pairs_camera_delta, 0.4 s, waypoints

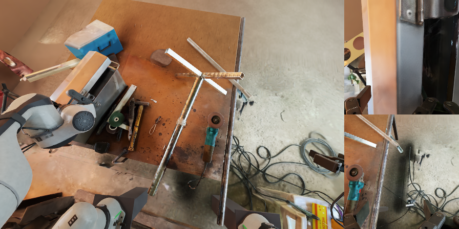R 508 133 492, 5 -18 98, 99 12 -3, 88. L -541 -25 729, -71 -13 70, 56 51 66, 78. Camera 934, -3 -33 -94

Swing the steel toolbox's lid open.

L: position x=-38 y=-33 z=-40 rotation rx=-5.1 ry=+10.3 rz=-3.2 grip=+1
